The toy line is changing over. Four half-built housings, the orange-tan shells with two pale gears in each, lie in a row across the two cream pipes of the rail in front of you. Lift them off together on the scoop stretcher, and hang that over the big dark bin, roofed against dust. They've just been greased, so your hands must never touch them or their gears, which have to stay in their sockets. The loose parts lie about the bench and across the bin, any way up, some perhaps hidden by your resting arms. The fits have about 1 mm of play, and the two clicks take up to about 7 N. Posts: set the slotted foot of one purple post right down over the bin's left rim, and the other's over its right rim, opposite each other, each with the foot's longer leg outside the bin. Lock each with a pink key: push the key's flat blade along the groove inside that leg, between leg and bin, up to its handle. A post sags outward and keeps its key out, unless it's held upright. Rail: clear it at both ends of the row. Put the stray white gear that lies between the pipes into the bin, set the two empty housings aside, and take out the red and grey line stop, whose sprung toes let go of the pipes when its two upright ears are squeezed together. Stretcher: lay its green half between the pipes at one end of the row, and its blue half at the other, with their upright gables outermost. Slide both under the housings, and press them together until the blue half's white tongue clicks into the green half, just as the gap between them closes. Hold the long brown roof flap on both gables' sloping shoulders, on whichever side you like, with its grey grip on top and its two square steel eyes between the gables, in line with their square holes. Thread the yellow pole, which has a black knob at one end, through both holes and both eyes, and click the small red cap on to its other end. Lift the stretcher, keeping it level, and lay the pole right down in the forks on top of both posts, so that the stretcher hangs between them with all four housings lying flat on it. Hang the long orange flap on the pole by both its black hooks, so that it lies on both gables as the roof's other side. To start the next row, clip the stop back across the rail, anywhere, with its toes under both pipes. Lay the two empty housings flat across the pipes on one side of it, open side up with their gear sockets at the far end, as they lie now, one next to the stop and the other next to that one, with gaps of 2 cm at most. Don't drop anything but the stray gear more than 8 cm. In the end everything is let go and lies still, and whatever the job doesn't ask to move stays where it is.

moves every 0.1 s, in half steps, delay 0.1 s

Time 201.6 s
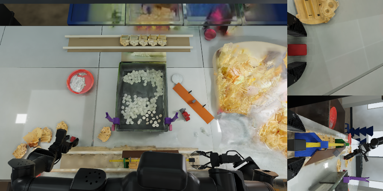C569 R568823265403525499499501600053e627743232 L379844302514587548596501471053e381710240

R500500500500500498460 L500500500500500500460
R502498498500500500460 L500500500500500500460
R500500498498500500474 L500500500500500500474
R500500498500500500477 L500500500500500500478
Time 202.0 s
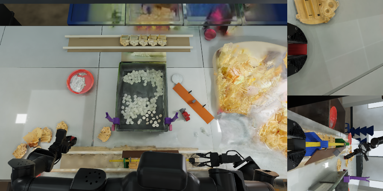C569 R568822265403526499500502600024e627743232 L379844302514587548596501471023e381710240

R500500498500500500477 L500500500500500500478
R500500498500498500477 L500500500500500500478
hold
hold
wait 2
